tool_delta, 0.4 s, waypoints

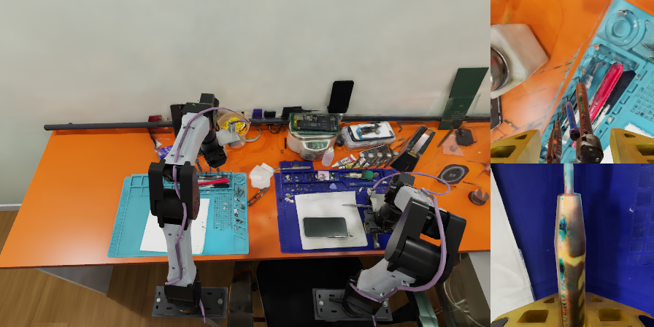R 392 923 325, -2 100 -1, 100 2 -1, 10. L -121 811 541, 6 99 10, 48 6 -88, 44. Camera 937, -2 84 54, 100 2 0

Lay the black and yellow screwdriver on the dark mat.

R500501500498500500490 L496505506497499498501
